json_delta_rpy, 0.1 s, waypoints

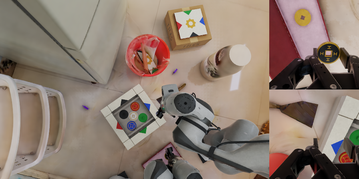R 300 -141 194, 1 0 -100, -42 91 0, 51. L 40 -45 124, 3 1 -100, 98 -22 3, 44. Camera 373 42 1100, 8 -11 -99, -49 -87 5

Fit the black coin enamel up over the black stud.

{"right": {"position": {"x": 0.5, "y": 0.2, "z": -0.1}, "rotation": {"roll": -0.1, "pitch": 0.3, "yaw": -0.3}}, "left": {"position": {"x": 21.9, "y": 35.2, "z": 46.4}, "rotation": {"roll": -0.6, "pitch": 2.1, "yaw": 1.5}, "grip": 0.04}}
